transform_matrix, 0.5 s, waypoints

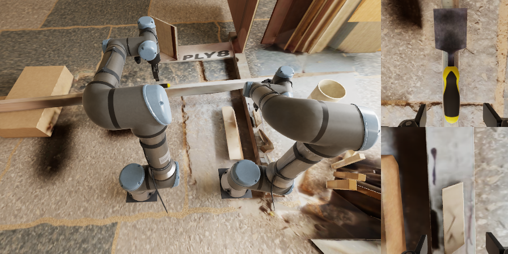R 422 -472 159, 0 0 -100, 0 -100 0, 72. L 583 169 309, 0 0 -100, 100 8 0, 69. Camera -198 2 1060, 49 -2 -87, -4 -100 0
right matrix: 1.000 -0.005 0.000 0.422 -0.005 -1.000 0.005 -0.472 0.000 -0.005 -1.000 0.159; gripper: 0.072
left matrix: -0.081 0.997 -0.001 0.583 0.997 0.081 0.001 0.169 0.001 -0.001 -1.000 0.309; gripper: 0.069

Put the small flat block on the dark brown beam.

right matrix: 1.000 -0.005 0.002 0.423 -0.005 -1.000 0.004 -0.472 0.002 -0.004 -1.000 0.163
left matrix: -0.083 0.997 -0.001 0.583 0.997 0.083 0.001 0.169 0.001 -0.001 -1.000 0.309; gripper: 0.070
